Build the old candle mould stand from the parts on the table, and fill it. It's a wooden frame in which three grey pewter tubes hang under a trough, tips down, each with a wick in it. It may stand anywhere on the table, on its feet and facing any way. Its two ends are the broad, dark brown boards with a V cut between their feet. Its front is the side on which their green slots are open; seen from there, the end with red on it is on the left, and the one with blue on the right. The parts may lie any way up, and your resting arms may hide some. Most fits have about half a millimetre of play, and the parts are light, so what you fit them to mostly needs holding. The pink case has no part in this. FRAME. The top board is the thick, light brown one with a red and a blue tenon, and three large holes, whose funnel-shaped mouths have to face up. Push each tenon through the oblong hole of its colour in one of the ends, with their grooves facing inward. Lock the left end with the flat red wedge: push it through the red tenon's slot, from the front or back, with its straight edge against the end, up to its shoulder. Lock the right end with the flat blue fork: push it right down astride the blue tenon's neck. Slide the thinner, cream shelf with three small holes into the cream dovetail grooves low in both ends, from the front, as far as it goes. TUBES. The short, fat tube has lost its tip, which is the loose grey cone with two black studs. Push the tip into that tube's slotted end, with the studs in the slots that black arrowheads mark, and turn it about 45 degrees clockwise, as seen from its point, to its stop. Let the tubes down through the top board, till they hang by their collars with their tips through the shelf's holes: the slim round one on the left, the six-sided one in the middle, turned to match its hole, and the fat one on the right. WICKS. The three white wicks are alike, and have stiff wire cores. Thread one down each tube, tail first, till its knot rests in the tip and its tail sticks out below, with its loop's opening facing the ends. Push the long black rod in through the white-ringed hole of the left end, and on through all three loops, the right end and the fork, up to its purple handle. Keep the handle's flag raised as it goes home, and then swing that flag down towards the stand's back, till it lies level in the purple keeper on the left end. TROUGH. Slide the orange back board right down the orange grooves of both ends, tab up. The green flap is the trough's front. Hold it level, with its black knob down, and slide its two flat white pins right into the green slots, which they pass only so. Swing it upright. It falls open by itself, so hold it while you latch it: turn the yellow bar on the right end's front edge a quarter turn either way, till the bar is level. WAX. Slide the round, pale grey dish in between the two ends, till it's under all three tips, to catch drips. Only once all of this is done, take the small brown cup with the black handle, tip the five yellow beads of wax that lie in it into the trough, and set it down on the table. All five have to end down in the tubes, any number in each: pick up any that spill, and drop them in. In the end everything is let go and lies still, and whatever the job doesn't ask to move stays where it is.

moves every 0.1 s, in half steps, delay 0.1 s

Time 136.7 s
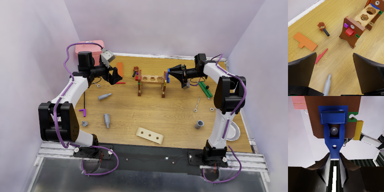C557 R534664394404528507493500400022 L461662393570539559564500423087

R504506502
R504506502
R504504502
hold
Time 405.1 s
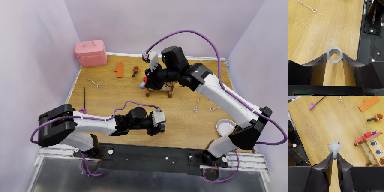C557 R500638356426556537548506588011 L524685322592536516517501401037

R501404516522498551490 L497476538489484489490
R499426514517498543490 L499476536489486489490
R505412514519498547490 L496458552482478479490
R505402512524496550490 L497444562478474472490
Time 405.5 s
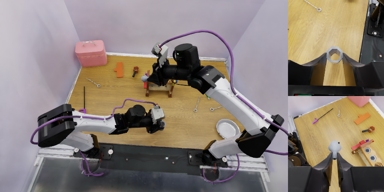C557 R502628358418539542548506588011 L523685326592535520522497403037

R515394509526494556490 L492430577473470466490
R522382504530494560490 L488420583473468462490
R525372492536490559490 L486416579473470458490
R529370484540488559490 L482414576473470456490
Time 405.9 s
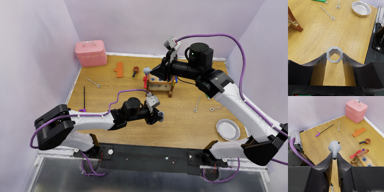C557 R506617359413518545547507588011 L521677338591526533538483409037

R507386485538486549490 L477418570475474456490
R487404491533486542490 L473420568475476458490
R474430496524488530490 L480430552481482463490
R480460501516492521490 L478430550483484463490
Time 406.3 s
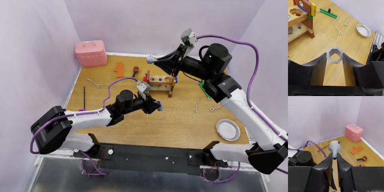C557 R508601357410492543543502590011 L516668350588515545548466419037

R484482503509492513490 L473430548483484463490
R488492503505494510490 L473436546486486467490
R490498503503494508490 L465430549487484465490
R490504505500496506490 L463426547489486461490
